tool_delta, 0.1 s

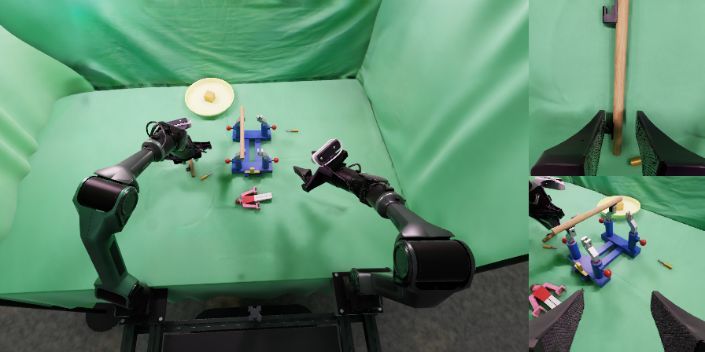R 131 731 419, -59 51 63, 73 0 68, 69. L -238 852 498, -2 99 17, 96 -3 28, 32. Camera 883, 1 89 46, 100 -1 0

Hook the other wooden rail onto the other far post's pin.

R500500500500500500501 L499498517502500500501
